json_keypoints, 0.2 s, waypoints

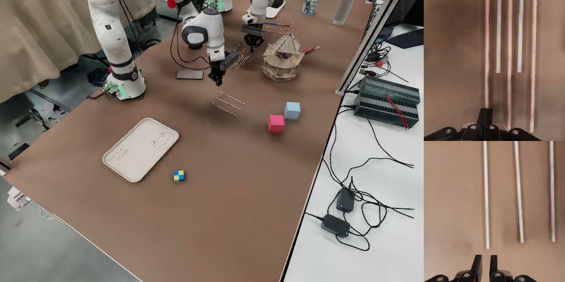R 411 -304 63, 11 -1 -99, -15 -99 0, 13. L 421 117 15, 0 -10 -99, -100 -2 0, 3. Camera 857 -1141 858, -30 50 -81, 87 49 -2
{"right": {"points": [397.5, -302.5, 182.2, 413.6, -287.7, 63.1, 408.7, -320.6, 63.0]}, "left": {"points": [421.0, 129.4, 134.3, 409.8, 116.9, 14.9, 432.9, 117.4, 15.0]}}

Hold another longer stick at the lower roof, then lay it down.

{"right": {"points": [407.5, -303.4, 169.6, 423.6, -282.6, 50.3, 416.8, -328.8, 50.4]}, "left": {"points": [420.2, 130.0, 137.5, 401.2, 117.5, 18.1, 439.7, 118.3, 18.1]}}
